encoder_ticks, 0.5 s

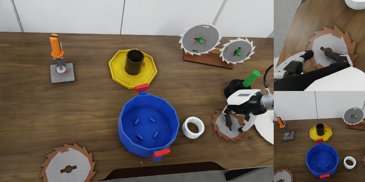R joints -84 -65 131 -14 14 9 0, 332 -311 23, -47 4 -88, 80 43 -41, 27, tips -5 118 183, -5 164 178, -14 122 115, -33 124 111, -52 127 109. L joints 35 55 -40 -42 -124 -17 39, 209 267 5, 95 -31 0, -1 -1 -100, 3, tips 9 133 173, 7 154 171, 17 124 114, 36 124 110, 55 128 108. Camera 84 181 724, 50 -20 -84, -16 -98 14
1092,1312,3535,1890,2210,2148,2045,27,-5,118,183,-5,164,178,-14,122,115,-33,124,111,-52,127,109,2446,2679,1594,1575,636,1849,2488,3,9,133,173,7,154,171,17,124,114,36,124,110,55,128,108

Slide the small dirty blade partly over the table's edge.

1111,1313,3537,1881,2202,2161,2028,33,-5,119,183,-5,164,178,-14,122,115,-33,124,111,-52,127,109,2469,2657,1636,1578,645,1876,2506,0,9,133,173,7,154,171,17,124,114,36,124,110,55,128,108
